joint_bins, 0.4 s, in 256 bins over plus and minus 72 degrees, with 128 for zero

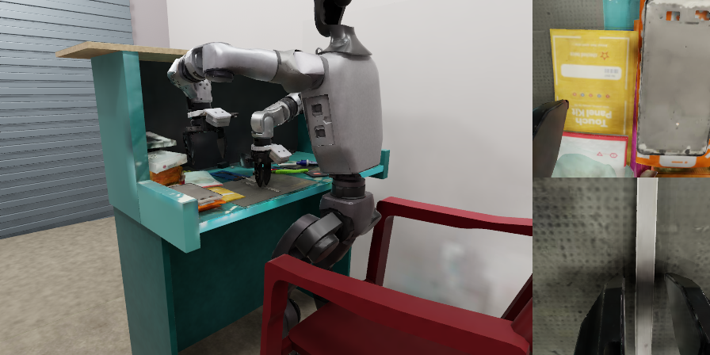R joints -80 7 91 22 -19 2 71, 161 104 18, 0 0 -100, -6 100 0, 21. L joints -69 93 -69 14 32 -91 -48, 166 283 118, -18 1 -98, 1 100 0, 81. Camera -523 729 276, 71 -66 -25, -68 -73 0

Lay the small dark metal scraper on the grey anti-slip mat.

125 126 125 124 130 130 132 71 128 128 128 128 128 128 128 255
